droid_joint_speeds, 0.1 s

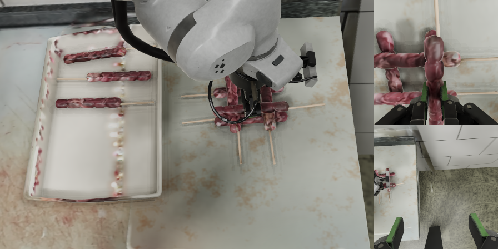R joints -3 -63 -8 -160 -3 126 -5, 350 -315 551, 48 1 -88, 0 -100 -1, 91. L joints -9 44 -15 -121 33 160 36, 476 8 56, -1 1 -100, -100 -8 1, 19. Camera -8 5 856, 48 14 -86, 6 -99 -12

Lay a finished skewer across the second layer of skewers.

[0.00, 0.00, 0.00, 0.00, 0.00, 0.00, 0.00, 0.00, -0.01, 0.02, 0.01, 0.02, 0.00, 0.01, 0.00, 1.00]
